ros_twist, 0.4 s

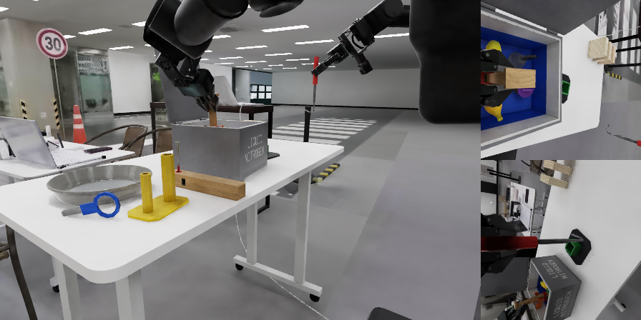R 403 -245 320, 62 45 -64, -58 82 1, 18. L 533 199 204, 15 -75 -64, -98 -20 0, 16. Camera -48 826 240, 59 -78 -23, -80 -60 0

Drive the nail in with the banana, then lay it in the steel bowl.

right_twist: {linear: {x: 0.000, y: 0.000, z: 0.000}, angular: {x: 0.00, y: 0.00, z: 0.00}}
right_gripper: {position: 0.004}
left_twist: {linear: {x: 0.004, y: -0.024, z: 0.058}, angular: {x: 0.05, y: 0.02, z: 0.01}}
left_gripper: {position: 0.001}
